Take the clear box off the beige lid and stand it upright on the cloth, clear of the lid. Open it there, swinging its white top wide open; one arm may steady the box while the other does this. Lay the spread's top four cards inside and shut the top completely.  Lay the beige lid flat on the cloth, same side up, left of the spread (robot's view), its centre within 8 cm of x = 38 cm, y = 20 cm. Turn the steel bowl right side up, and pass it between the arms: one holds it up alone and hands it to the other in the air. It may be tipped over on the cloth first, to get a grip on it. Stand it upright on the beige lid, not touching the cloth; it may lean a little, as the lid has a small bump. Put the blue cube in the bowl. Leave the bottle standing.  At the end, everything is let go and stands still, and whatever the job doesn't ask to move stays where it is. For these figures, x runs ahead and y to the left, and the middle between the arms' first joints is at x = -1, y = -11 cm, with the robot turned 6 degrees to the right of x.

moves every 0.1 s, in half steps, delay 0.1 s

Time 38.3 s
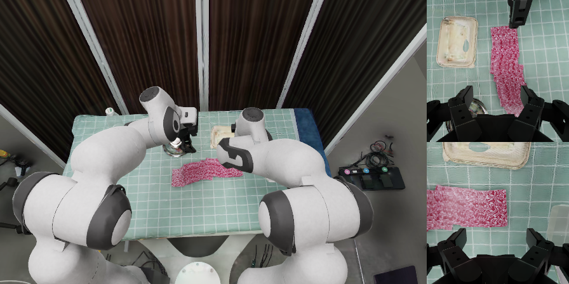C561 R527773375497600499600503507084e550639284 L479751383537593501502500400069e433636282

R490556512 L467500517
R497560510 L469498516499502502507
R498558512 L469500516
R501538508 L480502512
R499528507 L486504507499500502500
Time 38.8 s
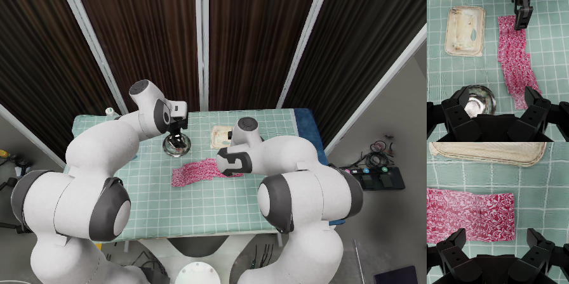C561 R526789375497600499600504507085e551646295 L470751389536593501502500400078e432637284

R499524507 L491502505
R499532507 L488502505
R501530508 L489502504
R501518508 L494502501
R499506507 L493502502497502500507
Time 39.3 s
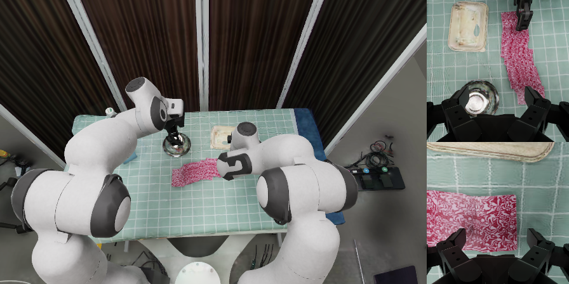C561 R526795375497600499600503507085e551649299 L467751391535594501503500400078e432637286

R499500507 L490502502499502502507
R502498507 L488502505499500502505
R501498506 L489502504
R501500506 L491502505
R501500506 L494502501
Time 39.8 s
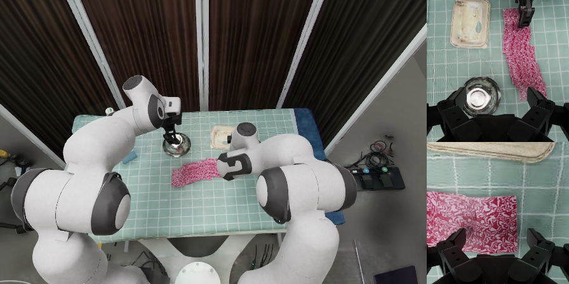C561 R526795376497600500600503507085e551650299 L464750393535594501503500400085e431637286

L500504497
L504504495
L503504497
L503504497
L503504497
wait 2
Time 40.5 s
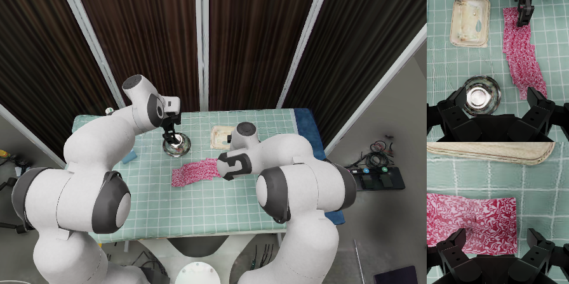C561 R526795376497600500600503507085e551650300 L464751393535594501502500400085e431638287

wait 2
R499504502500500500495
R496510502500500500495
R496512502
R497512503
R500508503
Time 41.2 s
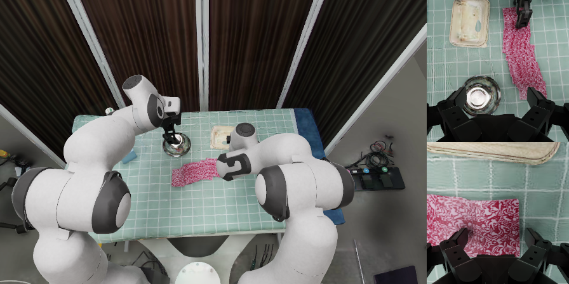C561 R525797377497600500600503507080e551651301 L464751393535594500502500400085e431638287

R500508500
R498508499
R500508500
R500510500
R500500500
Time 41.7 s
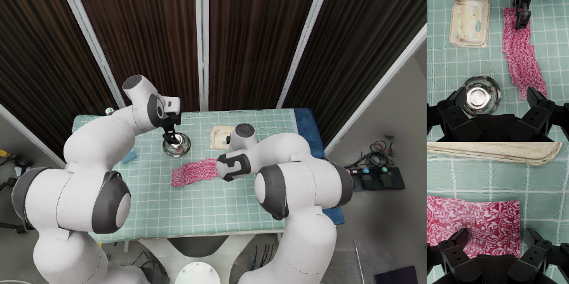C561 R525798377497600500600503507080e550652302 L464751393535594500502500400085e431638287

hold
R500498500
hold
R500500497
R501502496
R499500494498500499492
R497498495498500499492
R497496495498500499488
R495498496499500502494
R495498496499500502491
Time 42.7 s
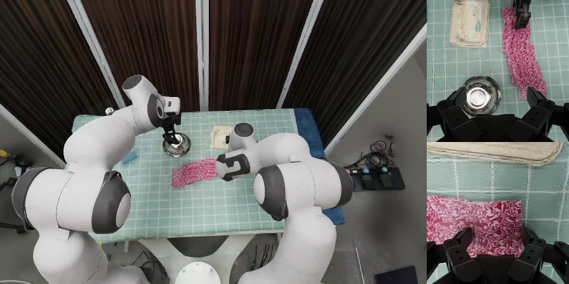C561 R524797377498600500600502507068e550651301 L464751393535594500502500400085e431638287

R497498495500500500495
R495498496500500500491
R495498496
R497500497500500500488
R500502497500500500492
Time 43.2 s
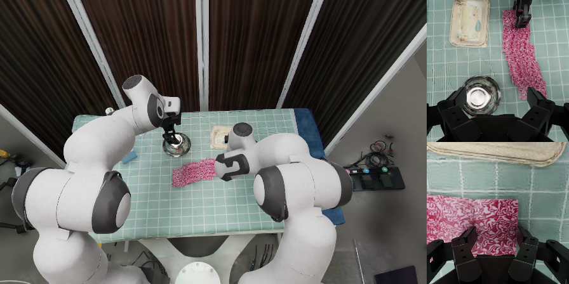C561 R523797377497600500600503507056e550651301 L464751393535594500502500400085e431638287

R501500496497500500489
R500504497497500500491
R500502497499500502491
R500502497500500500491
R500494497
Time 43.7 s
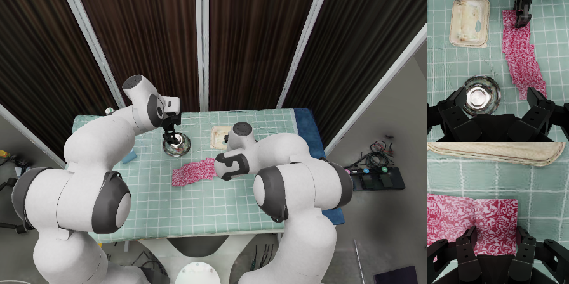C561 R523796377498600500600502507053e550650300 L464751393535594500502500400085e431638287

R500484497
R500458497
R500434500
R501418498
R501420496
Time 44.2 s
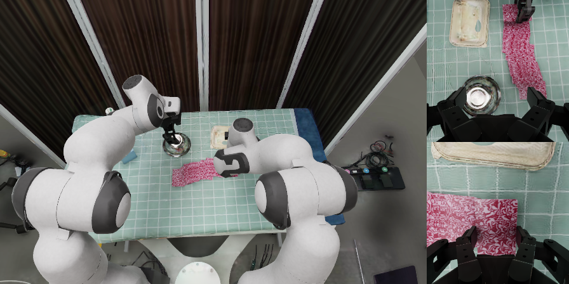C561 R523787377498600500600502507053e549646295 L464751393535594500502500400085e431638287

R499422494
R499422494
R500452497
R500484497
R498506499
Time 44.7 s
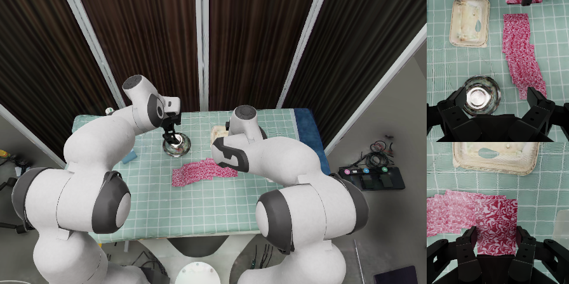C561 R523771376498600500600502507053e548639284 L464751393535594500502500400085e431638287

hold
R500494500
hold
hold
hold
